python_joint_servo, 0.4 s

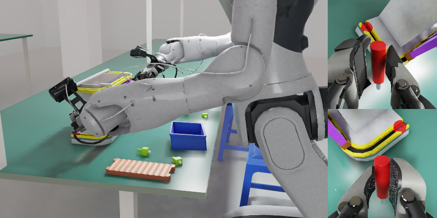R joints -74 -56 79 -79 -54 -50 28, 463 -203 108, 45 74 -50, 80 -58 -13, 14. L joints 80 -66 -89 -73 40 -47 -28, 463 235 118, 62 -71 -32, -55 -69 47, 15. Camera -28 1159 452, 25 -92 -29, -97 -26 0
right.servo_j([-1.292, -0.983, 1.376, -1.387, -0.936, -0.879, 0.497])
right.gripper.move(0.014)
left.servo_j([1.404, -1.154, -1.554, -1.282, 0.692, -0.828, -0.485])
left.gripper.move(0.015)

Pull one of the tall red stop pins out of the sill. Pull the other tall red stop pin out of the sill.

right.servo_j([-0.909, -0.891, 1.092, -1.294, -0.554, -0.769, 1.200])
right.gripper.move(0.000)
left.servo_j([1.315, -0.963, -1.454, -1.466, 0.311, -0.218, -1.117])
left.gripper.move(0.000)
